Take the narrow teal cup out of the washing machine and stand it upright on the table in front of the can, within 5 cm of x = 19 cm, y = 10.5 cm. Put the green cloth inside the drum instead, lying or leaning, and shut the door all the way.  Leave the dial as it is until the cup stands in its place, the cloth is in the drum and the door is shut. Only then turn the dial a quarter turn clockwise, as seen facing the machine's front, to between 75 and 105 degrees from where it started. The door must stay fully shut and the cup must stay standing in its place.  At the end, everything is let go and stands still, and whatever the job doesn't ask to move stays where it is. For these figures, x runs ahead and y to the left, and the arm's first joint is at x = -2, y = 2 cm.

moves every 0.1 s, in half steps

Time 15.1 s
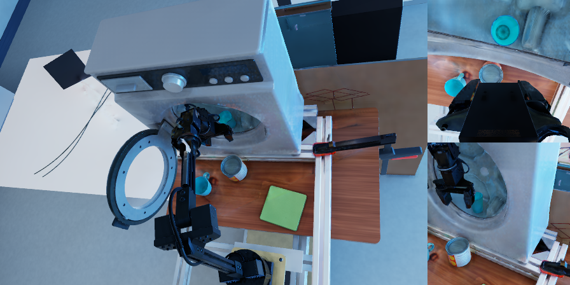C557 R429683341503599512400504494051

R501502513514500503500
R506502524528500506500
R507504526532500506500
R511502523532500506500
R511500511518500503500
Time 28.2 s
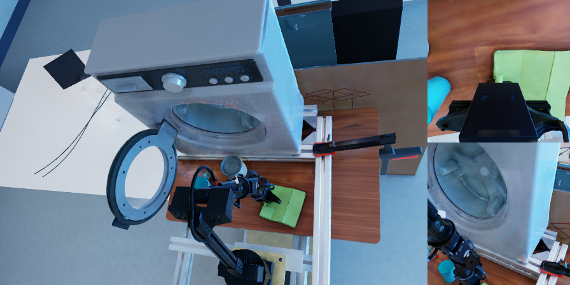C557 R447727309501600501407500537009

R515442495
R517426494
R517422500
R512452502
R505480504
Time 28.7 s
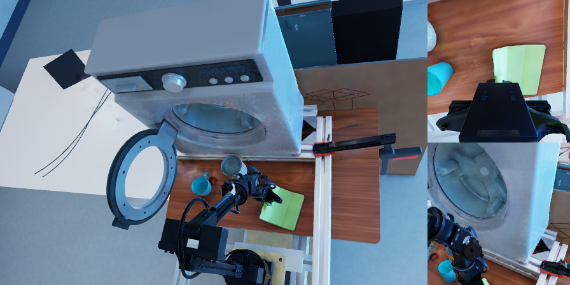C557 R449715306501600499407501537009

R501492503
R501494503
R501494503
R501494503
R502494501
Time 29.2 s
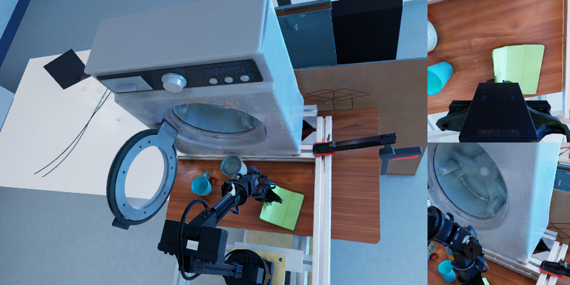C557 R450714306501600500407501537009

R501496503
hold
hold
hold
R499464504511502498493
R498428506524504494493
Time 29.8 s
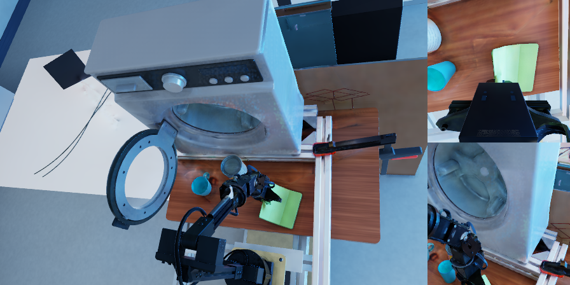C557 R450709307502600504407500537009

R498404512535506492493
R494396511539506493493
R488400526541500494493
R481402546541496494493
R470422562537490497493
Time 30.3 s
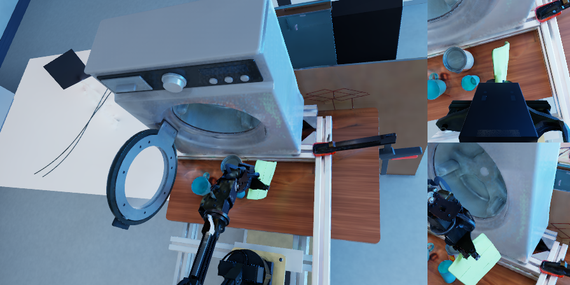C557 R448685314506593536408492538009

R464436574537486499493
R464458572532488501493
R467468571529490502493
R470480562523492502493
R469480561522492504493
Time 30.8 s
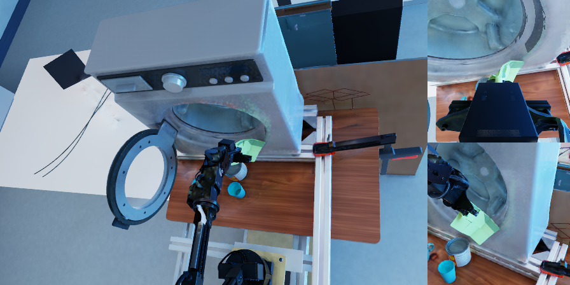C557 R441674330502580560405483526009

R469478565524492505493
R470480563522494504493
R473490567513498505493
R477496573508500507493
R479498573506500507493
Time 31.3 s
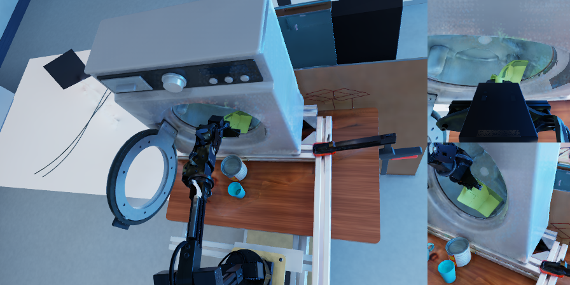C557 R436668346498570571405476521009

R475510572502500505493
R471522570500498506493
R472526562
R462534550496490499493
R445546539495482496493
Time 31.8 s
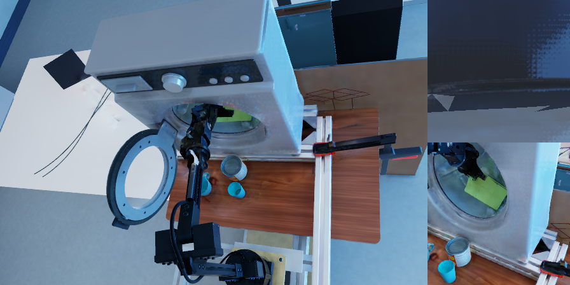C557 R430672361494571571405473519009

R448542530498482495493
R457544522498484495493
R465544519498486495493
R469544514496486494493
R475536510498490495493
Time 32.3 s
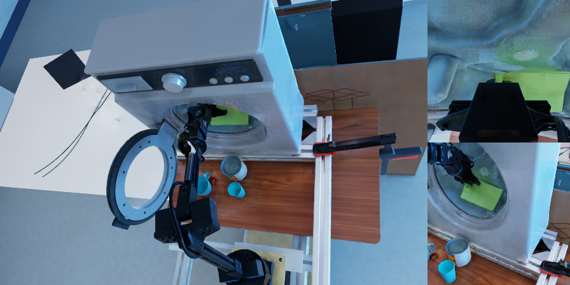C557 R422682365490573568403479508009

R482528508500492496493
R483528506499492497493
R485526505499494497493
R486524503499494497493
R486522503499494497493
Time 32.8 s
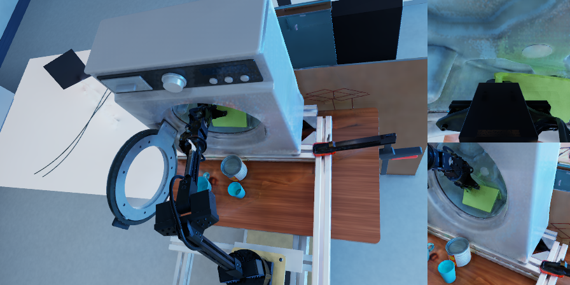C557 R421686366489574566402482505009

R486522503499494497493
R486522503499494497493
R487518501
R489514502
R489510502
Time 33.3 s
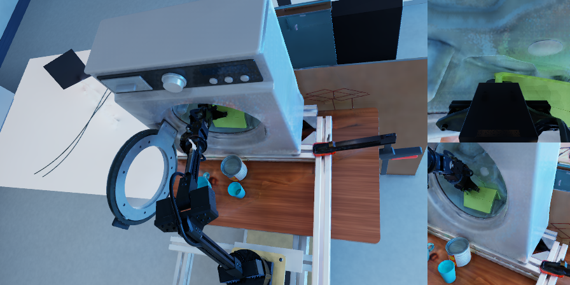C557 R420689367489575566402483503009

R489508500
R489508500
R491508501
R491508501
R491504501
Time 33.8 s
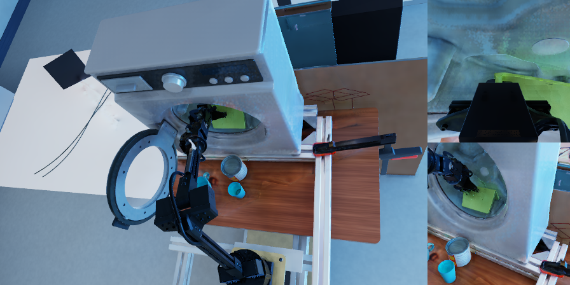C557 R419689367488574566402483502009

R496504499
hold
hold
hold
hold
R500502500500500500521
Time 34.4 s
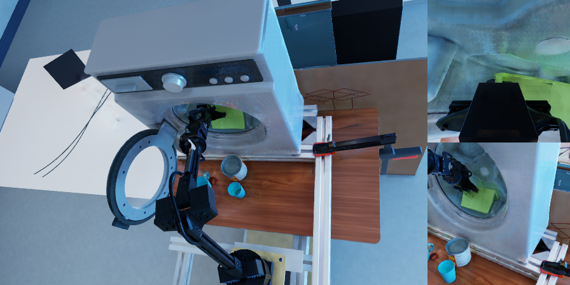C557 R419689367488574566402483502011

R500500500500500500521
R500500500500500500514
hold
hold
hold
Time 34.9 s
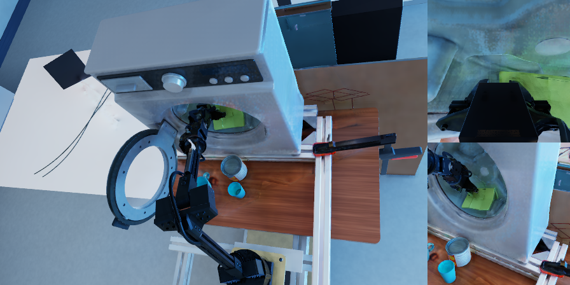C557 R419689367488574566402483502027

hold
R504470484505496498500
R510442467510494495500
R514424445513494494500
R516416429515492495500
R515436425509490493500
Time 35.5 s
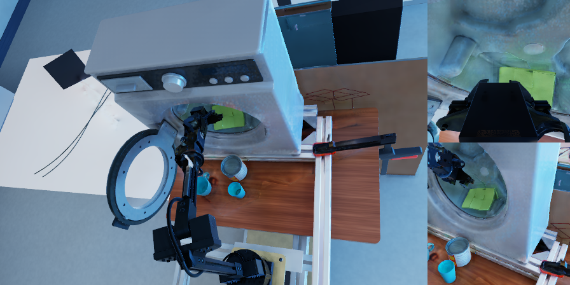C557 R421676357488568572401489493027

R514452428505492493500
R511462436503494493500
R507448430505490493500
R506434421505486491500
R504430431507488492500
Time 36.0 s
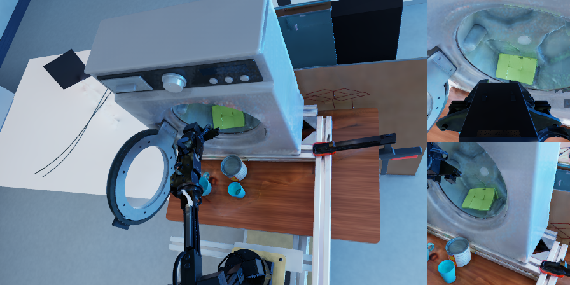C557 R424664340487567573401499484027

R498436442507488494500
R497462467503492497500
R499482487
R500496496
R501496496
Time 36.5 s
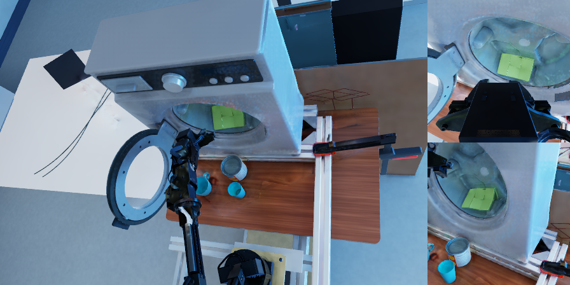C557 R424659335486566574402502480027

R500498494
R500498494
R501496496
hold
hold
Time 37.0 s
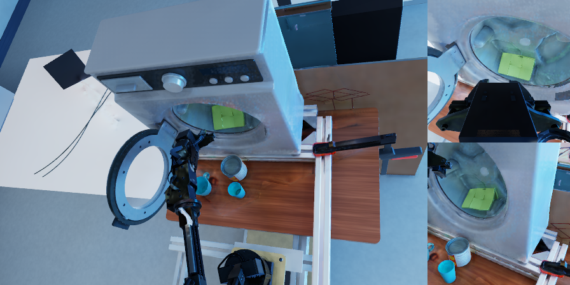C557 R423658334485566573402501479027

hold
R476486489494490498473
R452474475487480495473
R453470482493482497487
R453468482494480498500
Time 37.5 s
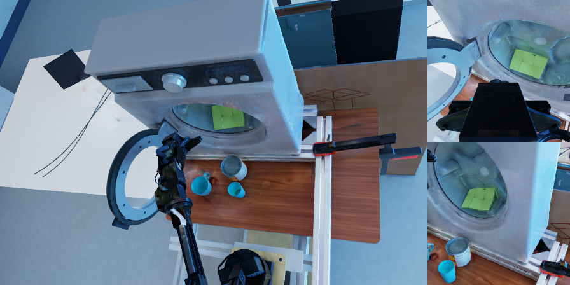C557 R416655330479572566405501469000

R446466478489476496500
R448468480491478496500
R444470479491478495500
R441472476486476493500
R446474480488476493500
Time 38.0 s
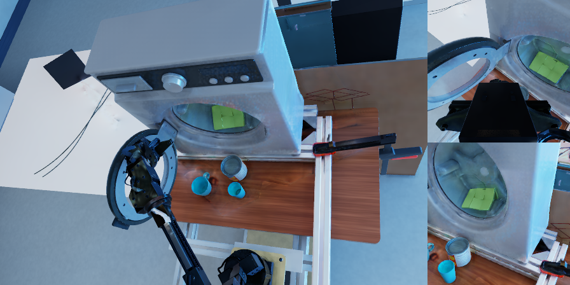C557 R404646322470579554413501450000

R445474481490478492500
R440474478488476491500
R441474480490478492500
R442478485488480491500
R435478486489478489500
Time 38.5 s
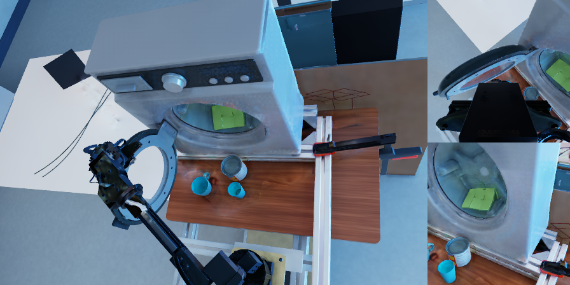C557 R391638316467586540424501434000

R434480488489478489500
R429490501489482489500
R426498515490486488500
R421506522489488485500
R448508514493492491500
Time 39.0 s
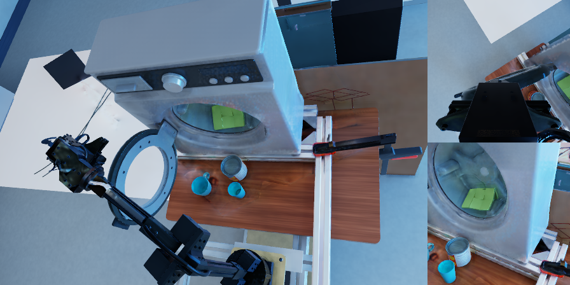C557 R375635317470591527434501425000

R456530515495496492500
R454548519492496488500
R459546517492496488500
R500548500495500492500
R537544482499504497500
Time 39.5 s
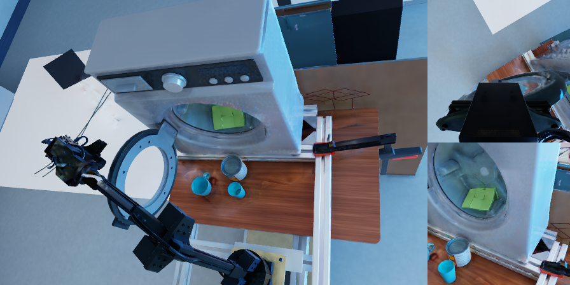C557 R369645318477595520436501423000

R536532484
R545506483505506504500
R559502479507510505500
R565500482505510504500
R568498489506514507500
